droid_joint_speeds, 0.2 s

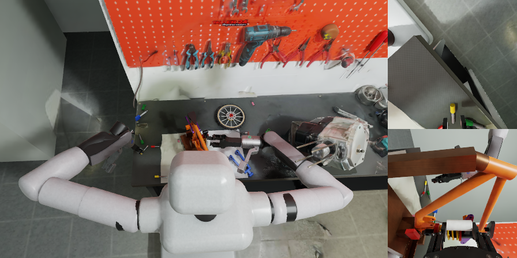R joints 19 66 -45 -105 -40 -49 -14, 336 -60 183, 13 99 -7, 10 5 99, 45. L joints -110 71 129 -111 89 -58 -3, 361 288 56, 15 -11 -98, 60 80 0, 24. Camera -117 42 1152, 47 -3 -88, -5 -100 1

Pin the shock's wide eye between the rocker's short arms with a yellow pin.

[0.01, -0.03, -0.01, -0.03, 0.02, 0.04, 0.05, 0.56, 0.00, 0.00, 0.00, 0.00, 0.00, 0.00, 0.00, 0.67]
